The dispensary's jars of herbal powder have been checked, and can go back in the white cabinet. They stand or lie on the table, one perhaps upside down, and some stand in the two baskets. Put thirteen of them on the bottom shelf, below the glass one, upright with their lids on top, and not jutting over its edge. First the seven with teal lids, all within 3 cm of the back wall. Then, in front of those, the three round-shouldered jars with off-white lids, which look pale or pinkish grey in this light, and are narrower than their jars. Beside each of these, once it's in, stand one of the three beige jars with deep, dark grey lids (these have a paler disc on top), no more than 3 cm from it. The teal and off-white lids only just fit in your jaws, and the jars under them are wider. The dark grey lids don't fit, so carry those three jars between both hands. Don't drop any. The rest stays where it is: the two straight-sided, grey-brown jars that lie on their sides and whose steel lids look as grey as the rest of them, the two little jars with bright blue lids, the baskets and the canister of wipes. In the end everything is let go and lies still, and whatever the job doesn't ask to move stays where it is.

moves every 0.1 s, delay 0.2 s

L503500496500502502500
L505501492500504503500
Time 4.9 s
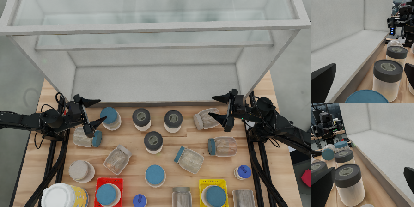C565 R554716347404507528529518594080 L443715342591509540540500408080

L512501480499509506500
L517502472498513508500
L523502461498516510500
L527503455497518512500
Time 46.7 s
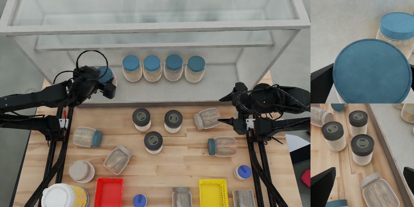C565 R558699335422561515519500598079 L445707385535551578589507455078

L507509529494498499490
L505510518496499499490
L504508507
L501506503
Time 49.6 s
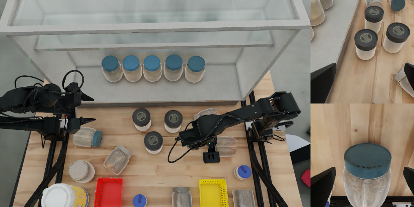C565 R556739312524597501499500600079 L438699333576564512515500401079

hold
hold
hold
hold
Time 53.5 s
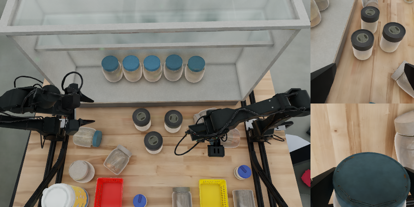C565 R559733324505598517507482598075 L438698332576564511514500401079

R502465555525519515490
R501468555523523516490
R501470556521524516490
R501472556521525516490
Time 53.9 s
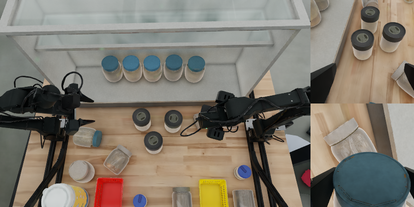C565 R560719345495586551536454581075 L438698332576564511514500401079

R502473555521525516490
R503475555522524517490
R503476555523523519490
R504480551522519520490
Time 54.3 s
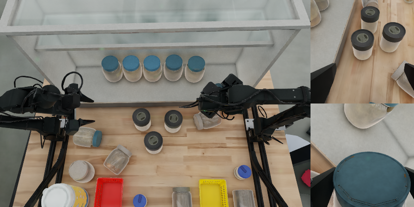C565 R561708367499567575571448548075 L438698332576564511514500401079

R505484546521516521490
R506491537518510521490
R506495531515506520490
R506500527512502521490
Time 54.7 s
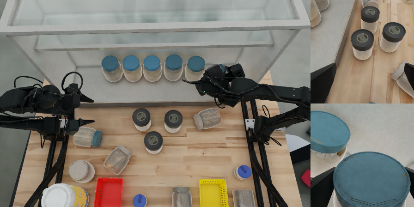C565 R563702386502542591591462516075 L438698332576564511514500401079

R506503526511500523490
R506509524508499521490
R504513522505499518490
R502515517502499511490
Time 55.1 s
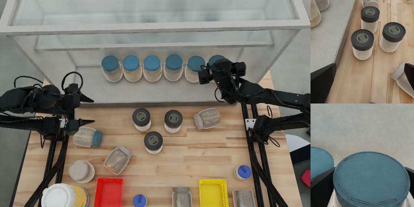C565 R565704396492527596599488511075 L438698332576564511514500401079

R500515511501499505490
R500511505
R500507502
R500504500
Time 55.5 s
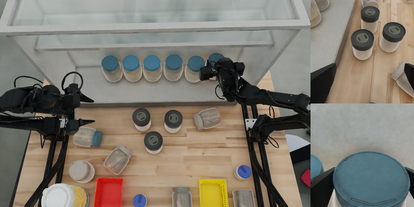C565 R565710401489525596599499512075 L438698332576564511514500401079

R500502500
hold
R500502500
R500503500
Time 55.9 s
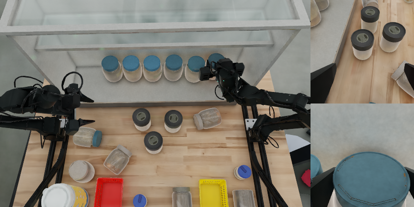C565 R565710401489524596599499512075 L438698332576564511514500401079

R500503500
R500502500
hold
R500501500500500500514 L500504499500501503500
R500500500500500500505 L500507497500502506500
R500499497500500500505 L500516493499504514500
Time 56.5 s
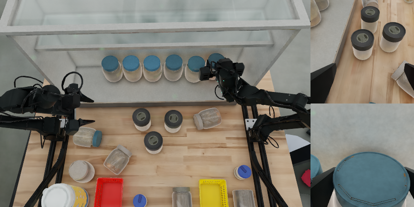C565 R565710401489524597599499512075 L438698332576564511514500401079

R500497493 L500525490498506521500
R502494484 L499533486498507529500
R502492477 L498537484498508533500
R493488465499495497500 L497539484499509534500
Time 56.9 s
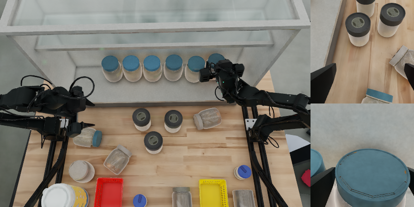C565 R565710398488524596599498513079 L437706329557582505507501400079

R485485457498490494500 L497540485500509534500
R481484451497481492500 L495541485500510533500
R481486449496476491500 L493543487501509533500
R485490450494470491500 L492540490501508529500
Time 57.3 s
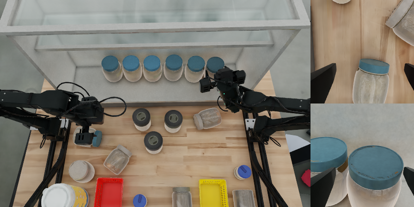C565 R561705382478528593596491525079 L435723323511599500494501400079

R490493453492467491500 L492537492501507525500
R495493454490465492500 L494527496500504516500
R497493453489465493500 L497518498500502509500
R500492452488466494500 L498508499500501504500
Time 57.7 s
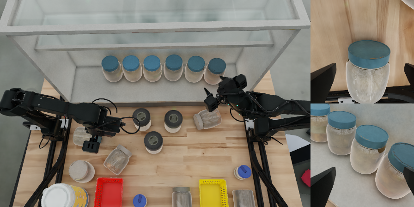C565 R556703363445543571573485566079 L432737320477597502485498401079

R502491450488467495500 L500503500
R505492453489471495500
R506492457491475496500
R505495470494482498500
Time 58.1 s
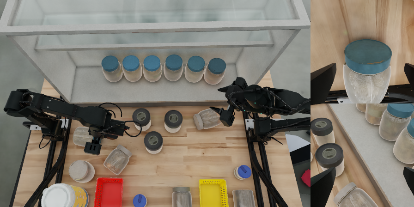C565 R556701344426559532536494593079 L432739319474597502485498401079

R504497481497488499500
R502497492499495500500
R500496498
R500497500
